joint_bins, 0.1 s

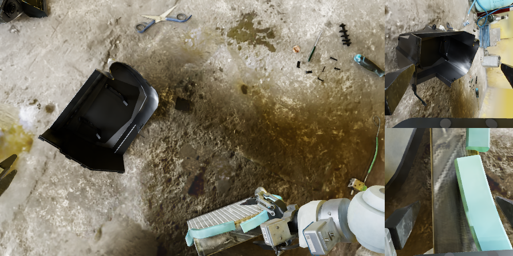R joints 12 16 -101 113 12 2 -32, 177 -203 188, -16 49 -86, 95 31 0, 93. L joints -26 -42 162 -111 165 -32 83, 320 297 268, 80 -41 -44, 28 -39 87, 100. Camera 306 8 878, 14 -11 -98, -1 -99 11

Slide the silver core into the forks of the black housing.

127 129 128 131 127 123 131 236 128 128 128 128 128 128 128 255
